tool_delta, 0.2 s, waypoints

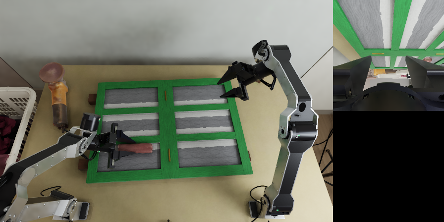R 223 658 430, -70 71 -4, 6 0 -100, 60. L -124 740 215, 82 57 4, -4 -2 100, 38. Camera 810, 1 89 45, 100 -1 0

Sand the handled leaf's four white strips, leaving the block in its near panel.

R500500500500500500501 L513500488500501497462
